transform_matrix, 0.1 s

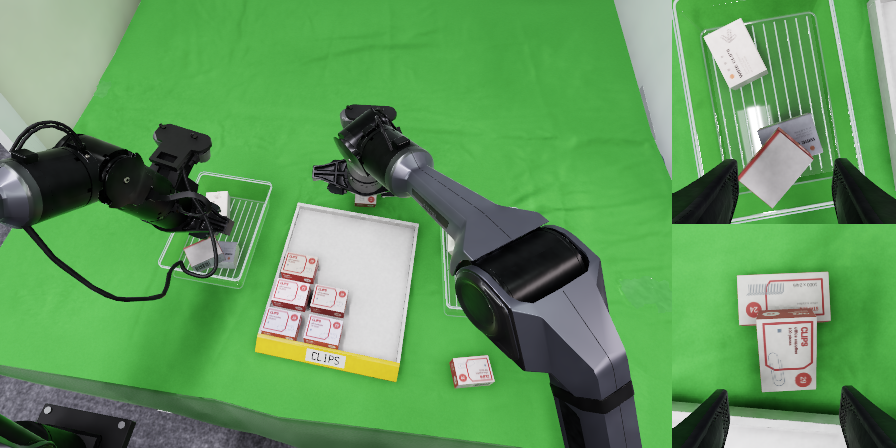R 463 -21 71, 37 1 -93, 6 -100 1, 57. L 327 213 128, 34 -9 -94, -22 -97 1, 48. Camera 12 -38 689, 51 8 -85, 15 -99 0
right matrix: 0.926 0.060 0.372 0.463 0.060 -0.998 0.009 -0.021 0.372 0.014 -0.928 0.071; gripper: 0.057
left matrix: 0.914 -0.223 0.338 0.327 -0.205 -0.975 -0.087 0.213 0.349 0.010 -0.937 0.128; gripper: 0.048

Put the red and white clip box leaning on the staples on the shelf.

right matrix: 0.928 0.061 0.368 0.464 0.061 -0.998 0.010 -0.021 0.368 0.013 -0.930 0.070
left matrix: 0.914 -0.222 0.338 0.327 -0.204 -0.975 -0.087 0.213 0.349 0.010 -0.937 0.128; gripper: 0.049
